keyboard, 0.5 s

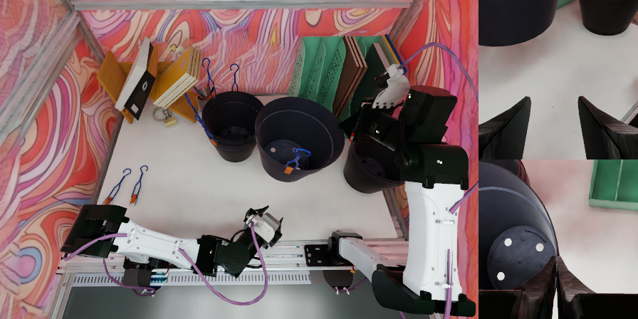R 270 475 385, -28 44 85, 95 24 19, 2. L 92 642 196, 65 3 76, 76 5 -65, 48. Camera 849, -1 86 50, 100 1 0

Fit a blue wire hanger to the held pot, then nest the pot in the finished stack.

R> a22 r40 w33 i2 q4 j1 x2
